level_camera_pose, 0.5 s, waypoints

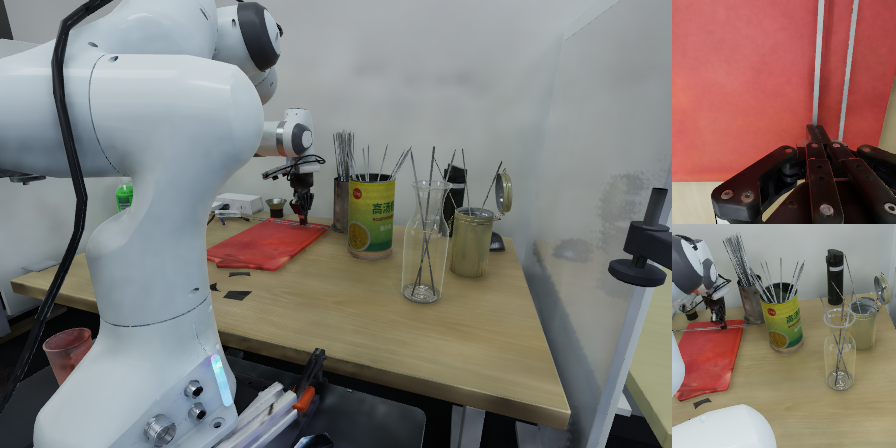R -107 343 1089, 0 100 2, 36 -2 93, 3. Camera 386, 0 31 95, 100 0 0
R473586522500600502536498593003

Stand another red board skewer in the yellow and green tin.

R472580522500600500536500593000
